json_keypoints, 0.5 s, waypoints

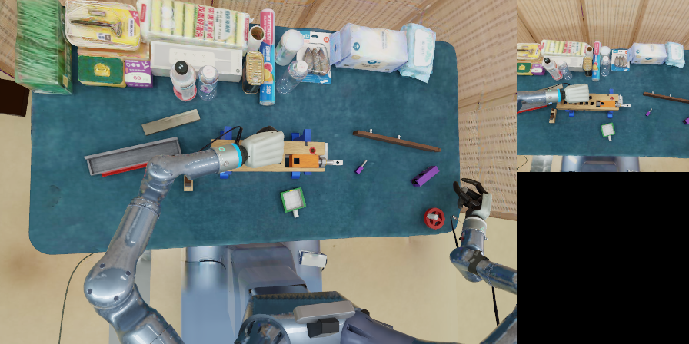R 352 -593 104, 91 30 -28, 26 -95 -17, 31, tips -18 96 117, -36 121 141, -40 78 98, -55 78 85, -68 79 71. L 451 79 157, 22 -9 -97, -1 -100 9, 0, tips -9 101 104, 11 106 141, 17 79 86, 33 80 75, 51 81 70. Camera 352 246 948, 4 -20 -98, -1 -98 20
{"right": {"points": [242.3, -629.5, 137.0, 344.9, -568.8, 107.9, 358.4, -617.6, 99.2], "thumb": [-18.1, 95.9, 117.3], "index": [-35.7, 120.8, 140.6], "middle": [-39.7, 78.3, 98.5], "ring": [-54.5, 77.6, 84.6], "little": [-68.3, 79.2, 70.8]}, "left": {"points": [425.0, 89.6, 274.0, 451.0, 69.2, 158.2, 451.1, 89.2, 156.4], "thumb": [-8.5, 101.2, 103.7], "index": [10.9, 106.4, 140.9], "middle": [16.7, 79.3, 86.4], "ring": [32.8, 80.2, 75.2], "little": [51.2, 80.7, 70.5]}}

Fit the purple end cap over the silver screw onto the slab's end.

{"right": {"points": [249.2, -620.3, 136.7, 326.9, -541.2, 82.6, 355.4, -591.2, 81.1], "thumb": [-18.0, 95.9, 117.1], "index": [-35.7, 120.6, 140.5]}, "left": {"points": [424.2, 90.0, 269.4, 450.0, 71.2, 153.3, 450.1, 91.2, 151.8], "thumb": [-8.4, 101.1, 104.5], "index": [10.9, 105.7, 140.5], "little": [51.2, 80.7, 70.4]}}
